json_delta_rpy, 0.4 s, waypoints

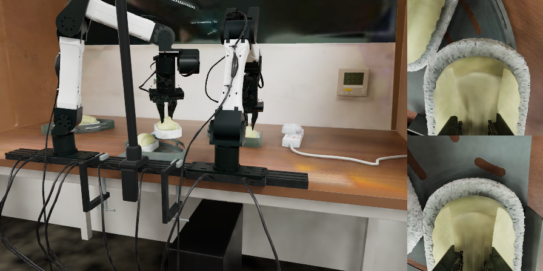R 414 -237 55, 16 1 -99, 10 -100 0, 11. L 152 -19 119, 16 7 -98, 50 -87 1, 12. Camera -749 -422 288, 93 29 -22, 30 -95 0

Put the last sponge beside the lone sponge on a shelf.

{"right": {"grip": 0.00}, "left": {"position": {"x": 0.1, "y": -0.2, "z": -3.4}, "rotation": {"roll": 0.4, "pitch": 0.2, "yaw": 0.0}, "grip": 0.00}}
